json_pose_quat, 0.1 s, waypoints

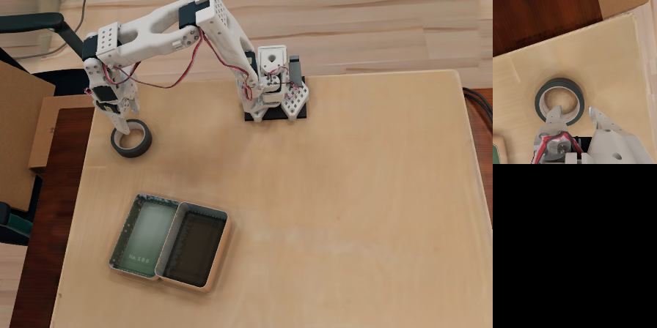R 228 31 38, 2 -1 -100, -31 -95 0, 30. Camera -34 407 637, 11 -43 -89, -99 -1 -12
{"arm": {"position": [0.228, 0.031, 0.038], "rotation": [0.002, 0.988, -0.157, 0.009], "gripper": 0.030}}

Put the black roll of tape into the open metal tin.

{"arm": {"position": [0.226, 0.032, 0.022], "rotation": [0.001, 0.988, -0.157, 0.012], "gripper": 0.029}}
